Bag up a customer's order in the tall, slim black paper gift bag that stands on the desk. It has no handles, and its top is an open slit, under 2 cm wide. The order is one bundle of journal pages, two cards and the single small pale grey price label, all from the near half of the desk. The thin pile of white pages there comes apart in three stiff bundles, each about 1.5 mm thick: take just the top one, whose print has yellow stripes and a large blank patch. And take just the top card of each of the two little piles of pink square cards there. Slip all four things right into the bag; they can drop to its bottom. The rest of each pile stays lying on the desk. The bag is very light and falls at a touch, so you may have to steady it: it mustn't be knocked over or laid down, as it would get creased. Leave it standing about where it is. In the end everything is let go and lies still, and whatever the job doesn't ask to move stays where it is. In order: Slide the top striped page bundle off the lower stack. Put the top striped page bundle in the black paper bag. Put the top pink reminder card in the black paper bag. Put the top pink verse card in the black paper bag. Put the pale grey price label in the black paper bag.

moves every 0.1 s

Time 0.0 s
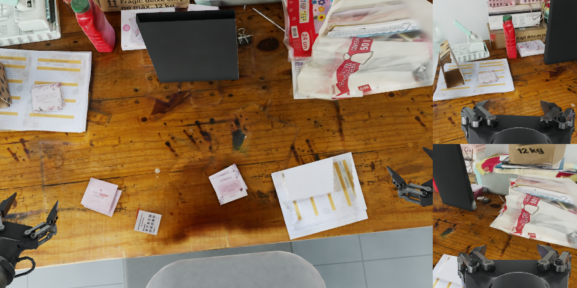C575 R598782318458554573587501550090e576764189 L403781299519557580597503475090e416739154

R495499501497494496494
R490497502495487491494
R488495504494484489491e554468498
R487495504494484488494e558461498
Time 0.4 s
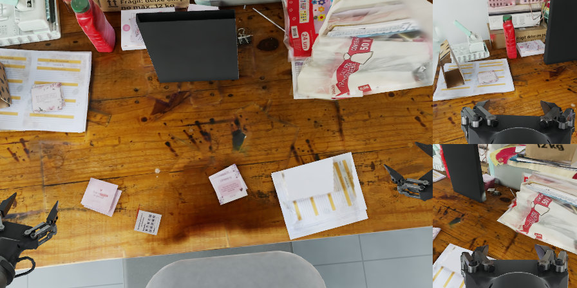C575 R595781319454561565580496560083e587759189 L403781299519557580597503475090e416739154

R487499501493484487491
R487498502493484488494
R487497502493484489491e551458516
R487496503493484489493e552451518
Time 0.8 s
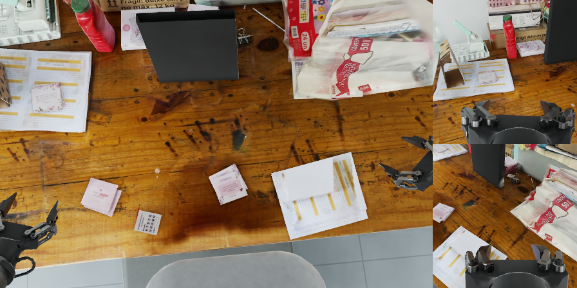C575 R589779320452575546561491578072e608743195 L403781299519557580597503475090e416739154

R488499500492483488490
R487497502493483488493
R488497503494484488491e537453532
R488498503494484488494e535448535
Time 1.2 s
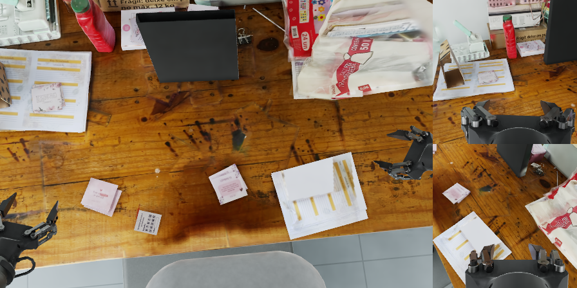C575 R584778321457586528541491591061e623726206 L403781299519557580597503475090e416739154

R488501501493484488491
R488501503493484489493
R489503503493484489490e519458546
R489504503494484488493e515458548
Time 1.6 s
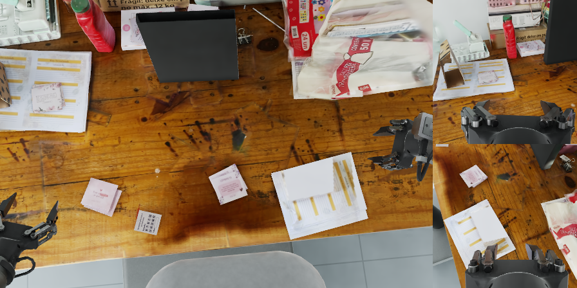C575 R579779322466593512519494598051e632710223 L403781299519557580597503475090e416739154

R488506502493484488491
R488507503493484488494
R486511505494485489493
R482515505495487491495
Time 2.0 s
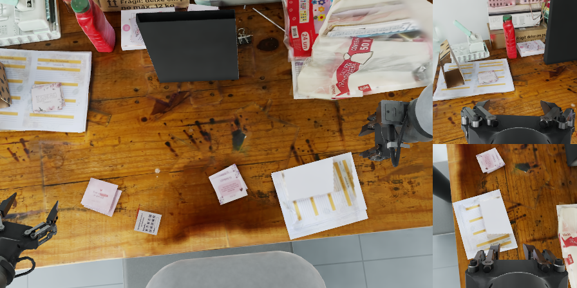C575 R573782324480598499498501600042e634697242 L403781299519557580597503475090e416739154

R479522505495490493495
R478527504496492494500
R484524502497494496500
R485526501497495496500
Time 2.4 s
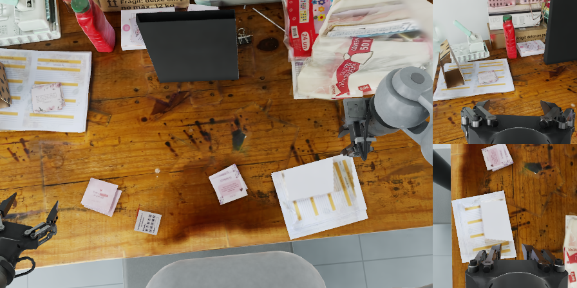C575 R565791326487599493489505599038e630689259 L403781299519557580597503475090e416739154

R484530504497495496500
R482533502497494496500
R490522500498496497500
R490522499497497497500
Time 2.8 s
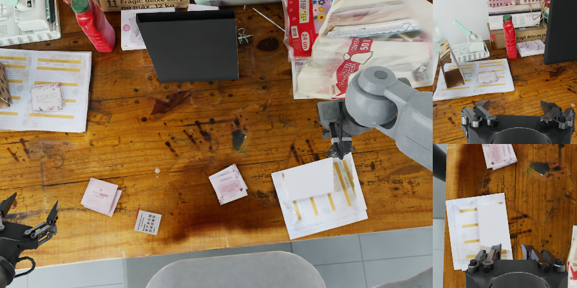C575 R560801327492599490483509598038e625687273 L403781299519557580597503475090e416739154

R486528504498497497500
R483533503497495496500e474497542
R489522501498496497500e481496529
R493522501498495497495
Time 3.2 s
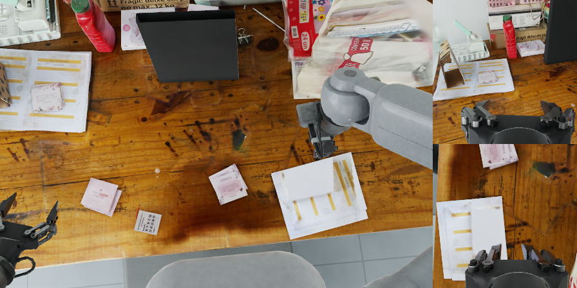C575 R554812329496599487478512597038e617687285 L403781299519557580597503475090e416739154

R492525502498496497495
R492526500498496497500
R493521500498497498500
R495513500
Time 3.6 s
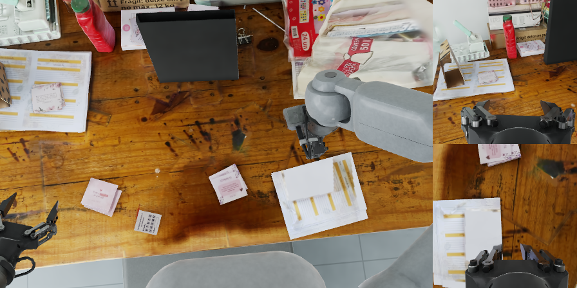C575 R552820330500599485475515596034e611689293 L403781299519557580597503475090e416739154

R497511500500498499500e489497511
R498511500e489496511
R501510500
R501507501499499499500
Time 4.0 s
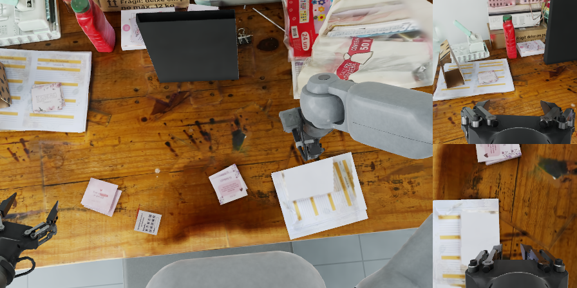C575 R551824330501599485473515595034e608689296 L403781299519557580597503475090e416739154

R501507499
R501507499
R501507499
R500506499e493496507
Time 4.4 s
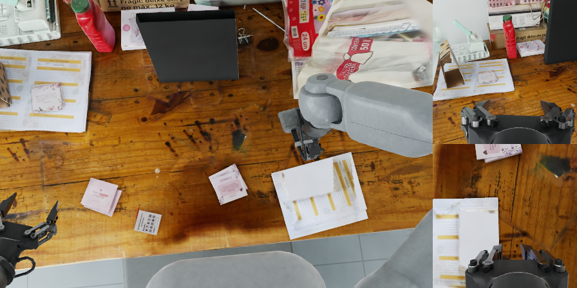C575 R551826330501599484473516595034e607690297 L403781299519557580597503475090e416739154

R500506499e491495508
R502503501
R501501501
hold
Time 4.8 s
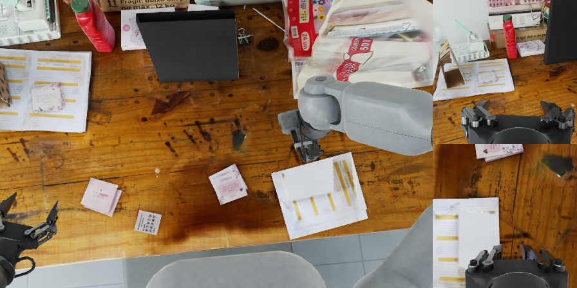C575 R551828329501599484473516595034e605688299 L403781299519557580597503475090e416739154

hold
R501501501
R502503501
R502503501
R501503500e494496505
R500503499e493495506
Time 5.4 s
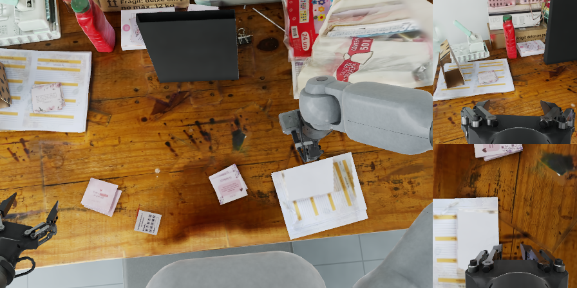C575 R551829329501599484473516595034e604688299 L403781299519557580597503475090e416739154

R501502501
R501503501
R501503500
R500503499
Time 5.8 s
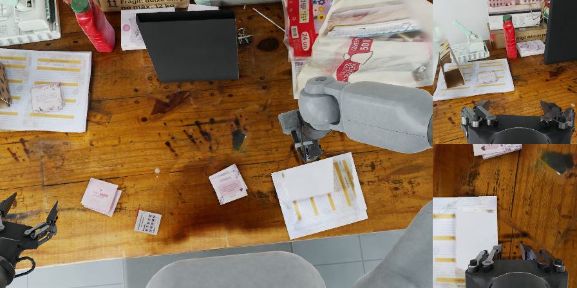C575 R552829330501599484473515595034e603687300 L403781299519557580597503475090e416739154

R500503499e493497505
R500504499e492495506
R501503500
R500500500
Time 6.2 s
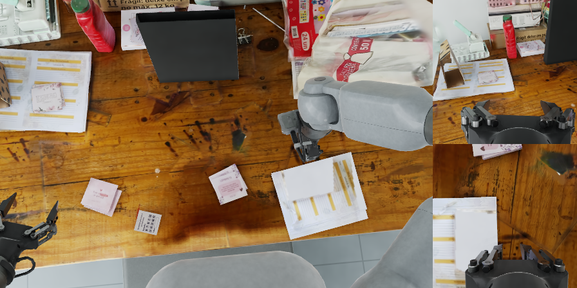C575 R551830330501599484473516595032e601686302 L403781299519557580597503475090e416739154

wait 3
R500501500
R500502499
R501502496
R502502494
R502502491
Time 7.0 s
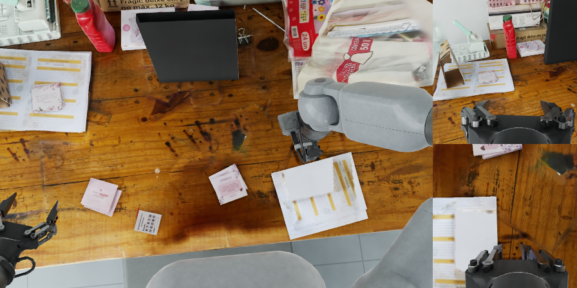C575 R551830330501599485473515595032e601685301 L403781299519557580597503475090e416739154

R503501488e498494500
R503501487e497492501
R500500500500500500500
R500500500
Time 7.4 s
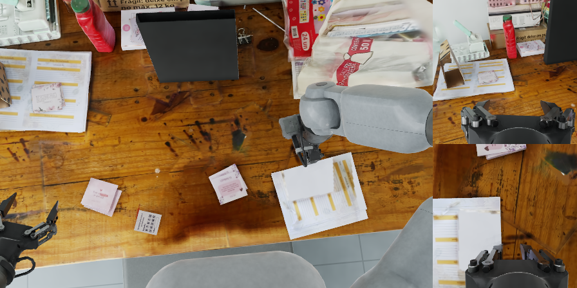C575 R552830328501599485473514595033e601684301 L403781299519557580597503475090e416739154

hold
hold
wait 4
R501500498
R501500496499500499500
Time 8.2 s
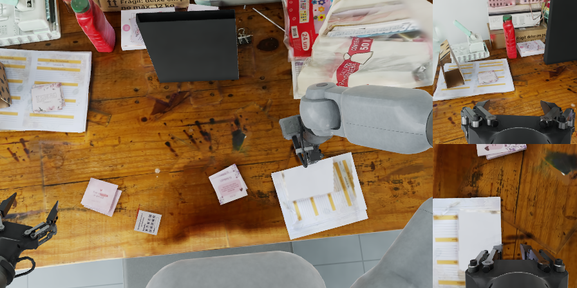C575 R552830328501599486473514595033e601684301 L403781299519557580597503475090e416739154

R501500495
R501500494
R501500495e495494503
R501500496e494493503
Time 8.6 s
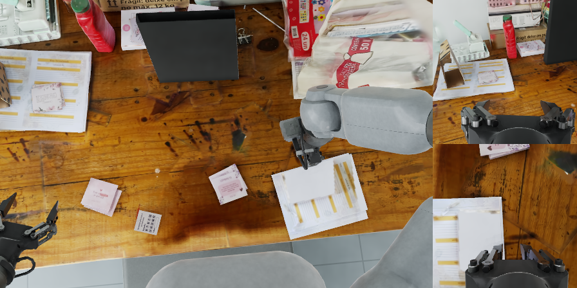C575 R552830326501599485474515595033e601683302 L403781299519557580597503475090e416739154

R501500495
R500500495
R500500495
R501500494
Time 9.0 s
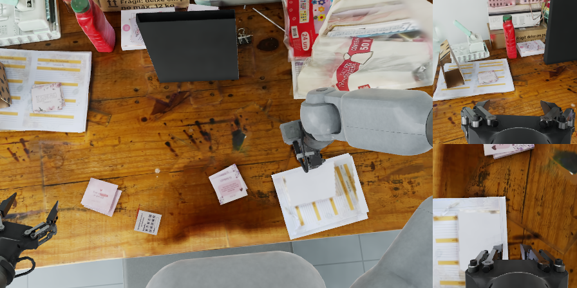C575 R552830325502599485473515595033e600681302 L403781299519557580597503475090e416739154

R501500496e495494503
R501500498e494494504
hold
hold
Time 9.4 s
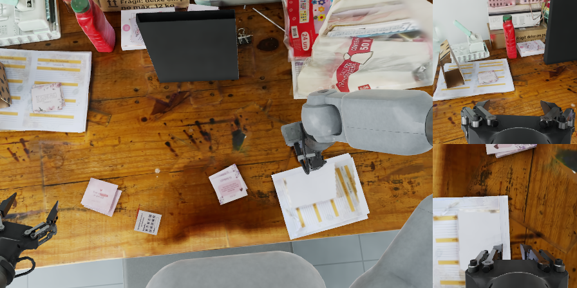C575 R553830324502599485473515595033e599680302 L403781299519557580597503475090e416739154

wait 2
R499500497
R500500494499499501500
R501501492
R503501492500500500500
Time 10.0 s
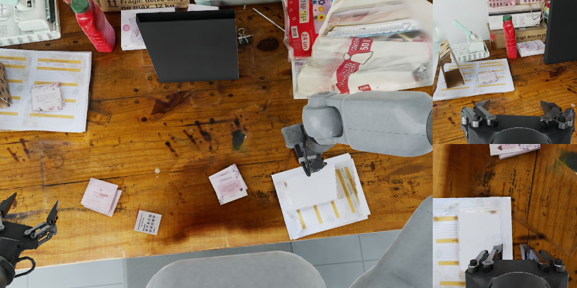C575 R553830323501599485472515595033e600679302 L403781299519557580597503475090e416739154

R502501493503501500500e501494498
R502500494504501501500e502493497
R502500494504500501500
R502500494505500501500
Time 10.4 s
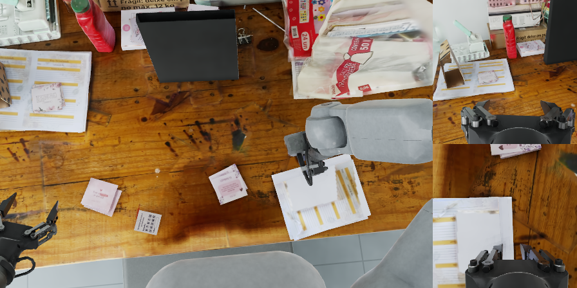C575 R553830322499600492473507596033e601678300 L403781299519557580597503475090e416739154

R502500495505500501500
R502500495505500502500
R503501492503500501487e502495497
R504501489501501500487e497493501
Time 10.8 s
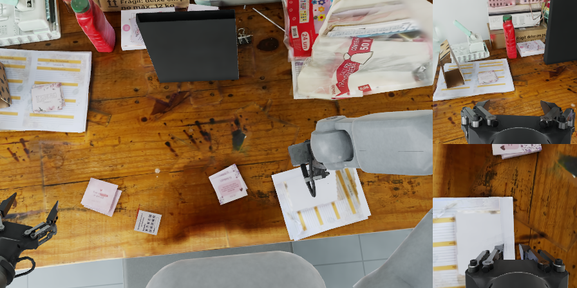C575 R553829321497600499473500596025e604677298 L403781299519557580597503475090e416739154

R504502487498500499480
R504503488496500499487
R503502490495500499504
R502500494495500499509e487493508
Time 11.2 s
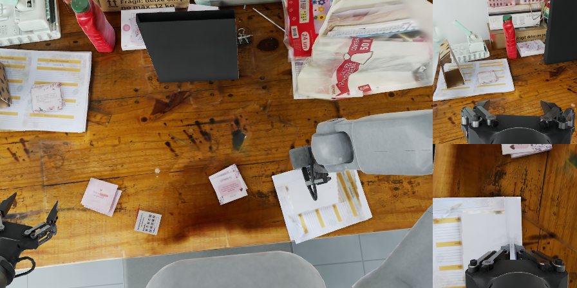C575 R554830318498600495473504596013e602676299 L403781299519557580597503475090e416739154

R502499493497500499517e489492507
R504500492499499499512
R503500495500500499508
R503500496500501499512
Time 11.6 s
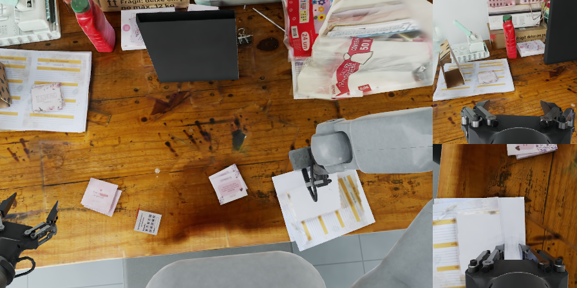C575 R554829316499600493472506596029e600674300 L403781299519557580597503475090e416739154

R503500494500500500510
R503500495500500500506e493494503
R502501498e492494504
R503501499
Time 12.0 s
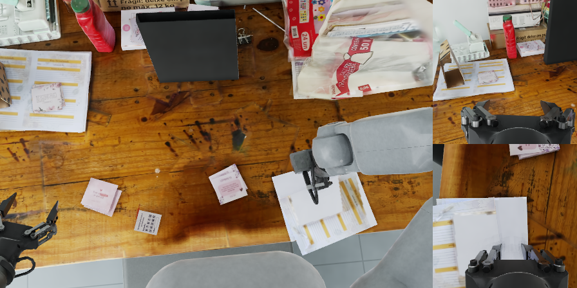C575 R555829315498600494472506596036e599672300 L403781299519557580597503475090e416739154

R502501499
R502501498
R502501498
R502501499
R502500499
R502500498
R503494498503500500500
R504487497506501501500
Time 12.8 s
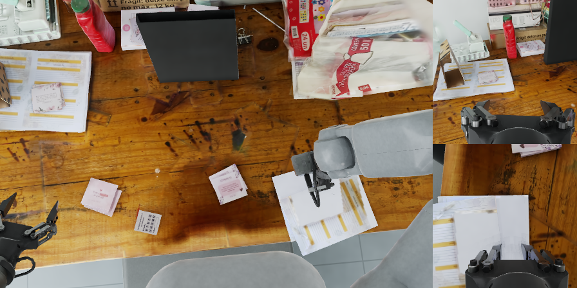C575 R556828314499600496472503596036e600672299 L403781299519557580597503475090e416739154

R505487492512501503500
R508490488517501504500e526498474
R509494478517502504500e527504474
R510494479517502504500
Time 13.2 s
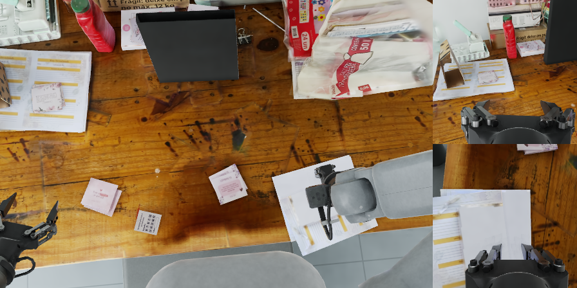C575 R559824312495598519473481594036e609671291 L403781299519557580597503475090e416739154

R509494478516502505500
R510495479517502504500
R511496478517502504500
R511498475516503504500e520530476
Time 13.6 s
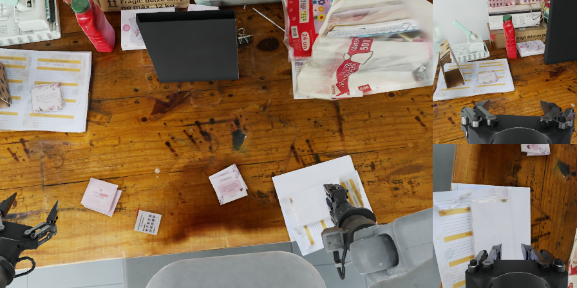C575 R563820306489589545475454585036e621680278 L403781299519557580597503475090e416739154

R512498476516503504500e518534476
R511500475515502503500
R513502476516502503500
R512501478517503503500
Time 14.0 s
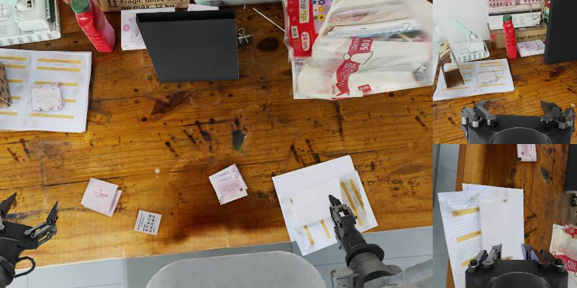C575 R565817299484570569480429568036e629697264 L403781299519557580597503475090e416739154

R515503476516504502500
R509502475517502503500e490555507
R501506466518501504500e491563492
R496508461517501504500
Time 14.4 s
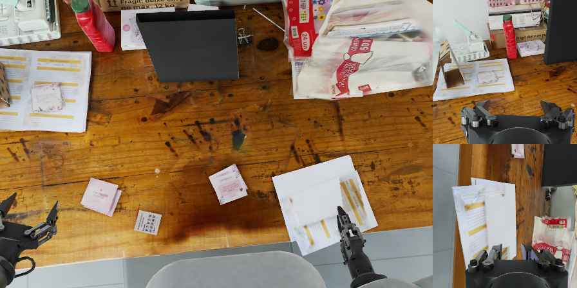C575 R568816292484551584485414549036e628714259 L403781299519557580597503475090e416739154

R493509457516502503500e504549416
R493507453518504502500e500545394
R495507448518505501500e494541382
R495509443518507500500e483540371
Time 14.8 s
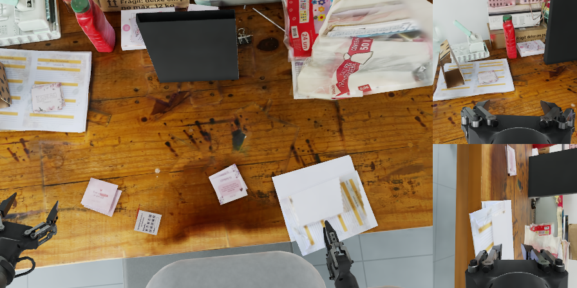C575 R559817285480536591492407535036e627727239 L403781299519557580597503475090e416739154

R496512439518509499500e471537365
R497515437517510498500e458533364
R506514449510509497500e464517396
R508524465509509498500e453521418
